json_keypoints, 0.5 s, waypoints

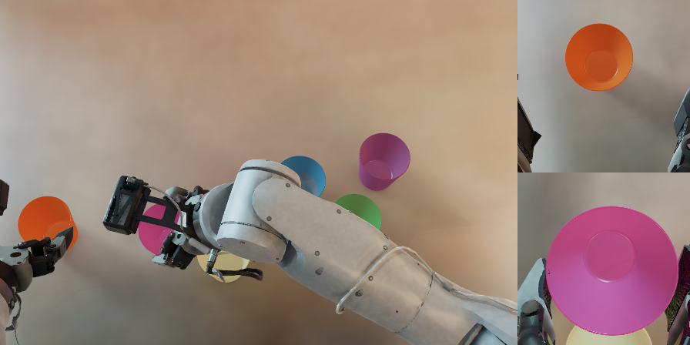R 465 133 108, 23 51 -82, 91 -42 -1, 86. L 480 313 164, 69 -12 -71, -18 -98 0, 104. Camera 191 50 994, 36 -7 -93, -18 -98 0
{"right": {"points": [436.5, 70.9, 207.2, 416.8, 155.0, 108.6, 512.4, 110.3, 107.9]}, "left": {"points": [396.3, 328.2, 249.4, 468.7, 252.0, 164.4, 490.5, 374.5, 164.2]}}

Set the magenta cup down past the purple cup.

{"right": {"points": [440.7, 5.5, 271.8, 443.8, 84.8, 173.8, 510.1, 44.3, 173.9]}, "left": {"points": [396.2, 328.3, 249.3, 468.5, 251.4, 164.3, 490.5, 375.4, 164.2]}}
